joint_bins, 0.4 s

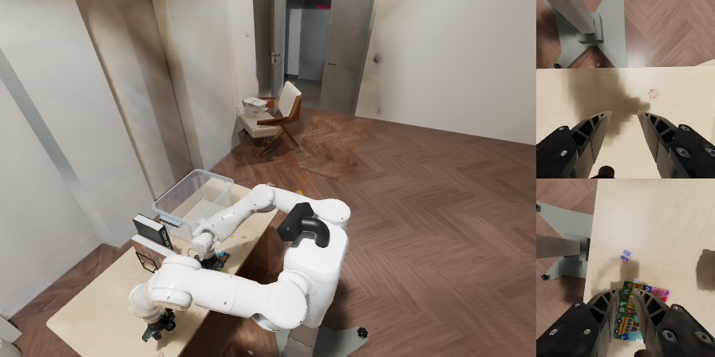R joints 2 -95 -35 -58 44 34 54, 450 64 56, 1 -1 -100, 96 30 1, 23. L joints -32 -62 91 -84 26 -36 2, 420 361 72, 0 0 -100, -8 100 0, 39. Camera -158 501 1169, 43 -67 -61, -84 -54 0

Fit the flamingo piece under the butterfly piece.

113 123 142 135 145 168 107 71 128 128 128 128 128 128 128 118
